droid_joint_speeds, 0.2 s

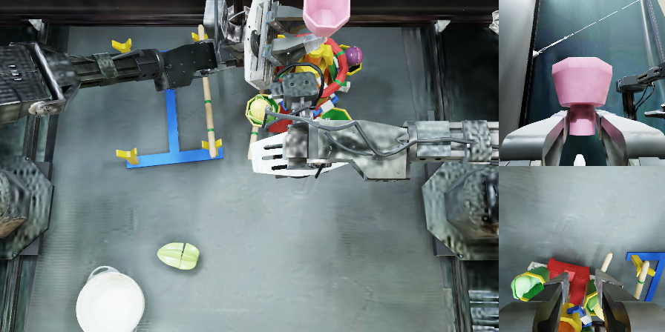R joints -3 1 6 -9 81 83, 43 -98 193, 18 2 -98, -11 99 0, 25. L joints 30 36 -3 -151 76 151, 215 -126 320, -9 -80 59, -99 11 -2, 24. Camera -151 -21 908, 26 0 -97, 0 -100 0

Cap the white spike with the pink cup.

[0.00, 0.00, 0.00, 0.00, 0.00, 0.00, 0.60, 0.02, 0.05, -0.02, 0.03, 0.03, -0.01, 1.00]
